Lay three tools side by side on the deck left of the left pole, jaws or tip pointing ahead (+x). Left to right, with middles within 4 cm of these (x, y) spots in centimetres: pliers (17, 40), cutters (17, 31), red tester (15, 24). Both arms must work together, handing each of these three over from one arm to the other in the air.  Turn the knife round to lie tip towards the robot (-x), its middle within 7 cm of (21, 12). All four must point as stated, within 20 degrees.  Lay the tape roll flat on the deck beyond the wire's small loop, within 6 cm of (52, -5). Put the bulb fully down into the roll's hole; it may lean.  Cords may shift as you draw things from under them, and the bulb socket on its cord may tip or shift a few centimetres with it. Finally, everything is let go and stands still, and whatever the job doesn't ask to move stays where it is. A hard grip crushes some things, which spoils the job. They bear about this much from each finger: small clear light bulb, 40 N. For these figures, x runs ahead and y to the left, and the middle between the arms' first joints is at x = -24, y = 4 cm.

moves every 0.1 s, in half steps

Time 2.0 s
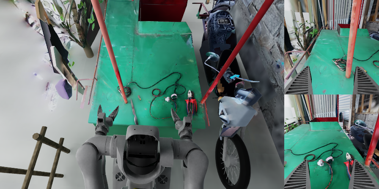C561 R567777375505537593600503493119e538727217 L441779383508537593600498493118e445725221

R513506517498500500490
R526514536496500500489
R535514552496502500472
R538514560496502500478
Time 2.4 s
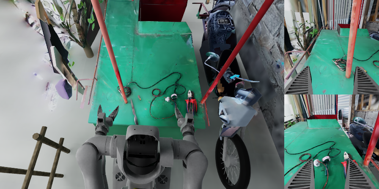C561 R574781382507540591600502492088e540739223 L441779383508537593600498493118e445725221

R540514562494500500493
R523506543
R523506545498500498478
R533518552494500498478
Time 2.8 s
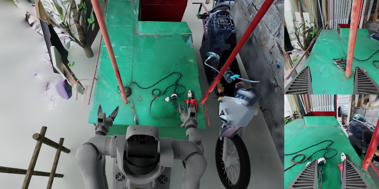C561 R580785391507544589600501492065e546754236 L441779383508537593600498493118e445725221

R538520560494500498492
R523508543
R523510543496500498500
R529524550492500499500
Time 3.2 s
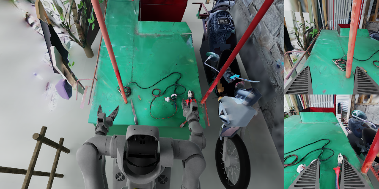C561 R586789400508548587600500491061e552765250 L441779383508537593600498493118e445725221

R536522562492500497500
R525510543496500496500e540524558
R525512543494500496500
R533526550490500495500
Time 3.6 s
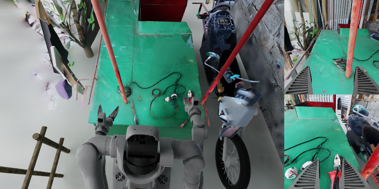C561 R592794409509553584600497491061e560770264 L441779383508537593600498493118e445725221

R536524560490502495500
R521514541494500496500
R520516537496500496500
R522530539494500496500
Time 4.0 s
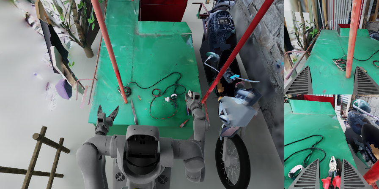C561 R597798418511557581599494491061e566773276 L441779383508537593600498493118e445725221

R522528539494500496500
R518522531494500496500e530498534
R513518523e526498526
R509518513
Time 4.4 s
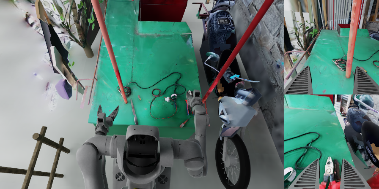C561 R601803423512560579599492491061e570773282 L441779383508537593600498493118e445725221

R503516510
R498514506
R498514504
R498514502
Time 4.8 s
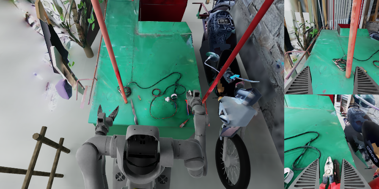C561 R601806424512560579599492491061e570773282 L441779383508537593600498493118e445725221

R498514500
R498512500498500500500e512498497
R498512502e514496499
R500510502
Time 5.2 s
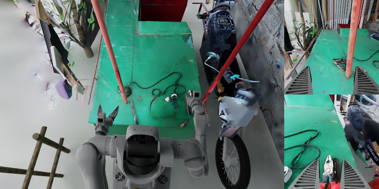C561 R601808424512560579599492491061e571772281 L441779383508537593600498493118e445725221

R498504502
R496502500
R496502500
R496502500
R496502500
hold
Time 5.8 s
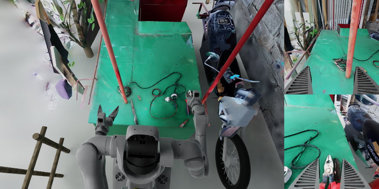C561 R601808424512560579599492491061e572772282 L441779383508537593600498493118e445725221

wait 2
R496512502494498498492
R496524506488496499493
R500514506490498501500
R500508506492498500494
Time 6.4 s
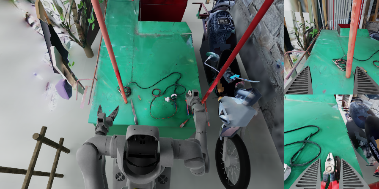C561 R601812425511565575599491493051e574772285 L441779383508537593600498493118e445725221

R496514506492498500493
R498514506494498500500
R498506504e517496509
R498506504e518494505
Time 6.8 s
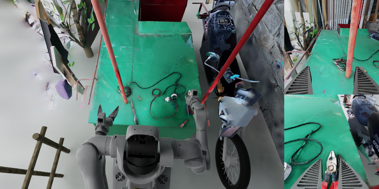C561 R600815426510568573600491495046e576772288 L441779383508537593600498493118e445725221

R504506504498500498500
R504506504
R502506504
R502508504
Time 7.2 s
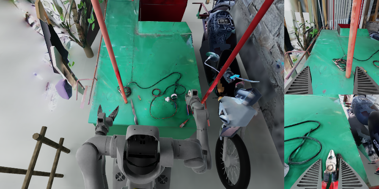C561 R600817426510569572599491495046e577771289 L441779383508537593600498493118e445725221

R502506504
R502502504500500500460
R502498502500500500460e510496501
R500498502500500500472e510496501
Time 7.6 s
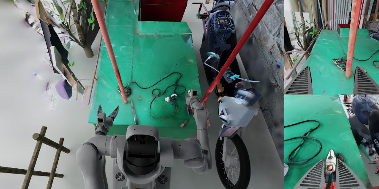C561 R600818426510569572599491495029e578771289 L441779383508537593600498493118e445725221

R502496502500500498472
R502496502500500500472
hold
hold
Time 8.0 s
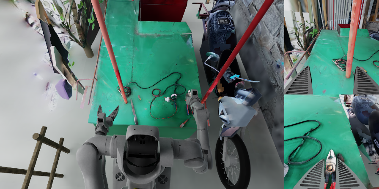C561 R600817426510569572599491495029e578771289 L441779383508537593600498493118e445725221

hold
hold
hold
hold
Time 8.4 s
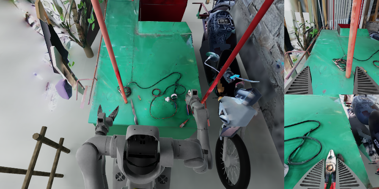C561 R600817426510569572600491495029e578771289 L441779383508537593600498493118e444725221

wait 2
R498486500504500500490 L512502495504504504495
R494470500506500500490 L525504488509510509495
R480452497512498499490 L535508482511512513482e435474490
R467442492516498501490 L539510480513514515485e421478493
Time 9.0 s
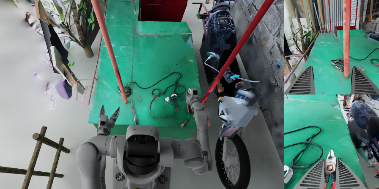C561 R598809426510564576599491495029e577771286 L446779381511531594599505487101e439722220

R463442490516498501490 L549510479513518513494
R453454485517506509490 L547510479515518515486
R442462478519512517490e442508443 L547508477517516517486
R442472478515510517490e447504447 L541506481513514513494e464504506
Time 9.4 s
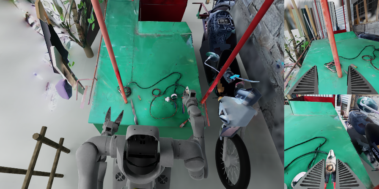C561 R590800423510555583599498489029e568772277 L455781377519523595596517477082e431721220

R444480473513512519490 L543506481515516513486e465510510
R434480472516516525490 L553508479517520517486
R446488477511512521490 L539506486513514513494
R450488477511514519490 L539504490515514513486
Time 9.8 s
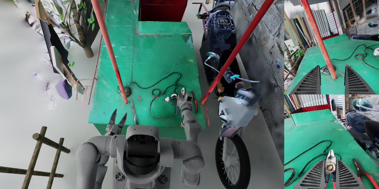C561 R579796419511549587597513480029e555772267 L463783373527516595590530469064e426724222

R440480474515516523490 L549504487519518517486
R452484477511512519490 L539504490515514511494
R458488475511514517490 L540504492513514511500
R444482471515518523490 L549506489517518517500
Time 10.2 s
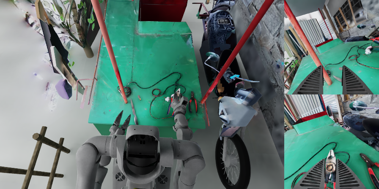C561 R568792415513542590592529473029e542767257 L472784371537510593583542463052e424729225

R456488475511514519490 L538502494515512513500
R462490474511514519490 L538502496515512513500
R446482471515518523490 L550506495517518517500
R460492474509514517490 L538504498513514511500
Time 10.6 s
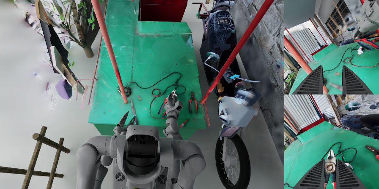C561 R558789410517536592583545467029e532759247 L481786369545505589574554460052e422734228

R462494472509514517490e486468461 L538502500515514511500
R446486471515518523490e485462457 L550506497519518517500
R458494475511512517490 L536504500515514513500
R489500487504506506490e511494485 L514498501506506504500e495510508
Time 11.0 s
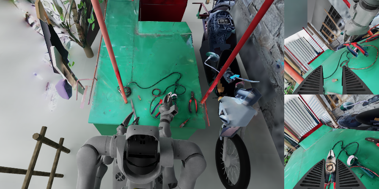C561 R550788406521532592574556464029e529753241 L488787369553501585565564459052e420739232

R500498496e530510494 L504498500e498502502
R469490488509506511490 L526502498509508509500
R467488490509506511490e503492490 L524502499509508509500e495514512
R492498493e522506497 L508498501e496508506
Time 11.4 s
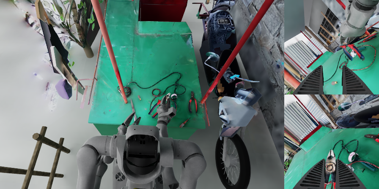C561 R547788404523530593570561463029e532753239 L490787369556500583561568459052e420741234

R471490488509508509490 L528504498508510507500
R463484488511508513490 L532504498511512509500
R485494491504506508490e502498498 L516498499506506504500e497510510
R498496496e526512500 L506498498e500502502
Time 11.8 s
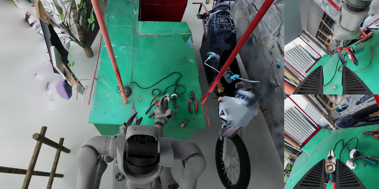C561 R543787402525528593565566462029e532752238 L494788369560499580556572459052e419744236

R478490493506504508490 L528504498506506506500
R478488493506504508490e504502500 L528504500506506506500e505512510
R477490491506506508490 L530502504506506504500
R484488495506504506490e502502502 L522502501504504504500e502510508
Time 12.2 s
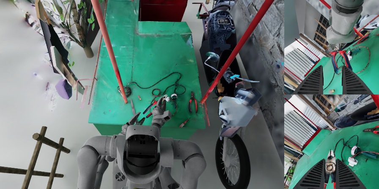C561 R539786400527527593560570462029e533753239 L499789369563498578552576460052e420746238

R480490493506506508490 L524500500504504504500
R486490495506504506490e504506504 L518502501e502508506
R486490495506504506490 L516502503504504504500
R490490497504502504490e508508505 L512504503e502508508
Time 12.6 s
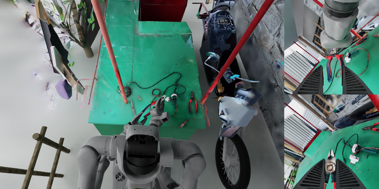C561 R536786399529525592556574463029e534754239 L503789369565498576549578460052e420747239

R490492497502502504490 L510504501504502502500
R488490497504504506490 L516506501
R490492497504504504490e502506506 L514502499e506504502
R490490497504502504490 L512500501
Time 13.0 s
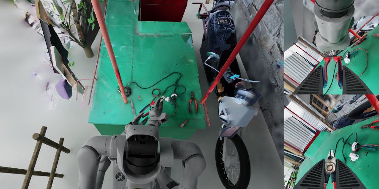C561 R534786398530525592553576462029e534754240 L505790369565497576548578461052e421749240

R488488499506502504490 L514502501
R492492499e504506504 L510502501e504502502
R492490499 L506504504500500502500
R492490499502502502490 L508506503
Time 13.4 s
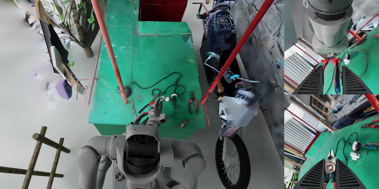C561 R533785398531524592552577463029e535755241 L507790369566497575548578461052e422749240

R490492497504502504490 L512504501
R494490498e508506503 L508504501e504502502
R492490499 L506504504
R490490499502502502490 L508504503
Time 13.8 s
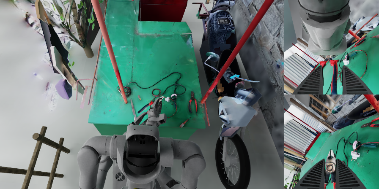C561 R532785397531523592550578463029e535756241 L509790369566497575548579461052e423750241

R492492499 L506504502
R496492500 L500504502
R498492500
R498492500
R498492500
R498492500
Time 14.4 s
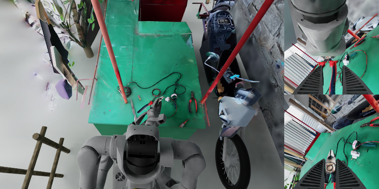C561 R532785397532524592549579463029e534756241 L510791370566497575548579461052e423750241

R496492500
R498496500
hold
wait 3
L505508516502502504487
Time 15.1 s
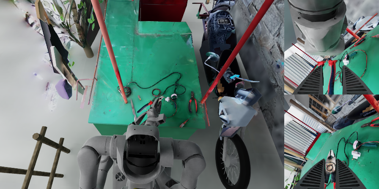C561 R531784397532523592549579463029e534756241 L510791370566497575547579461049e423751241

L510514529502504506487
L507510522500504504494
L507508520
L505508524
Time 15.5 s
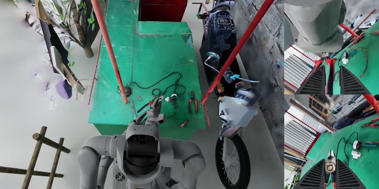C561 R531784397532523592549579463029e534756241 L511794375567499574544581461039e423754245

L503504520500502500500
L503502516
L505504514
L505504514
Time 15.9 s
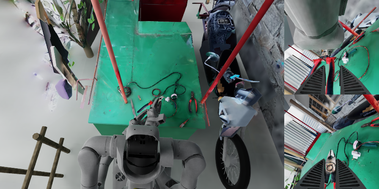C561 R531784397532523592549579463029e534756241 L512795378568499573543581461039e423757248

L502500508
L502500508
L503502510
L503502512
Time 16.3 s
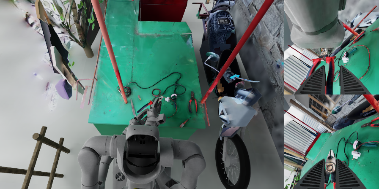C561 R531784397532523592549579463029e534756241 L513796379568499573543581461039e423758250

L503502512
L502500508
L500498504500500500462
L500498502500500500462
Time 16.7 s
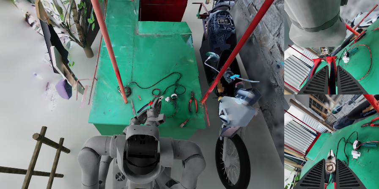C561 R531784397532523592549579463029e534756241 L513796381568499573543581461021e424759251

L500500500498500500480
L500500500498500498480
L500498500500498498480
hold
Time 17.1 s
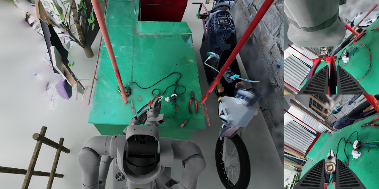C561 R531784397532523592549579463029e534756241 L513796381568499574544581461021e424759251

hold
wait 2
R502500500500500500520
R502500500500500500520
R502500500500500500518
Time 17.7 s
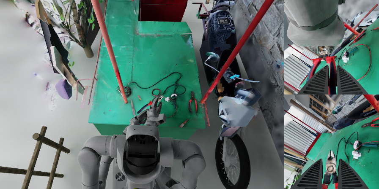C561 R531784397532523592549579464045e534756241 L513796381568499574544581461021e424759251

hold
hold
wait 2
R505490486
R512478473
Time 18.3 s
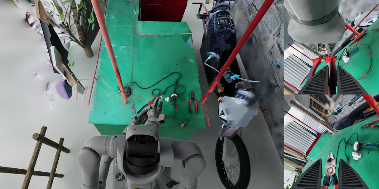C561 R533782396532522592549579464047e536755240 L513796381567499574544581461021e424758250

R534480474494494492500 L477498491496498496490
R553484481487490487500 L455498485490496495490
R535492488491494491500e526484472 L471498486492498497490
R522506501492494493505e511492487 L467498482492496495490
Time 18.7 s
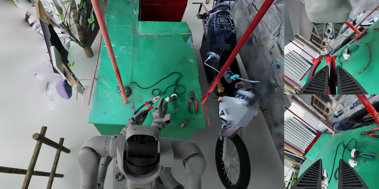C561 R541779393530525592555574462048e542753235 L506796379565501576548577458021e422755247

R533516514489492489505 L445496479487494491490
R537514520489490487500 L434498474485494491490
R521508513491492491500 L463500478492496495490
R521506515493492490500e506504504 L461500478492496495490
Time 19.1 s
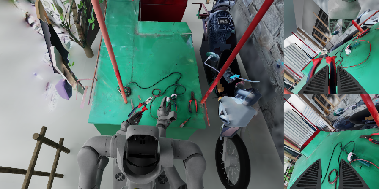C561 R548781396527529592563567461051e547754235 L495796376561504579554571455021e419749241

R533512520491492489500e507508510 L442494478487494491490
R535516520487492487500 L436496474485494491490
R521510513491494491500 L463500478490496495490
R521506515493492490500 L461500480490496495490
